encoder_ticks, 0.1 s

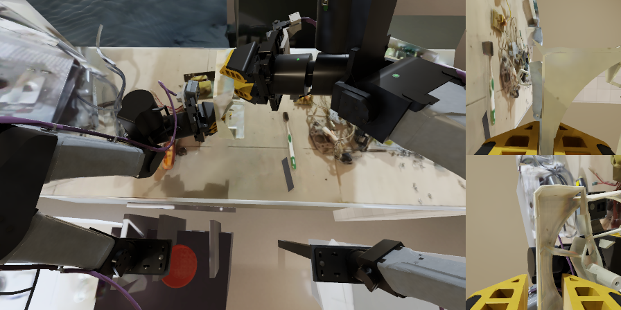R joints 31 85 67 -7 -38 73, 319 31 277, 30 90 -33, -9 -32 -94, 20. L joints -17 101 30 65 53 -82, 324 43 145, 34 -94 -7, -2 -8 100, 5. Camera 67 11 548, 36 3 -93, 3 -100 -2
2405,3018,2815,1965,1618,2876,20,1855,3200,2390,2784,2652,1113,5

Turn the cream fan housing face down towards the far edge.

2405,3022,2827,1960,1620,2873,16,1855,3200,2390,2784,2652,1113,0
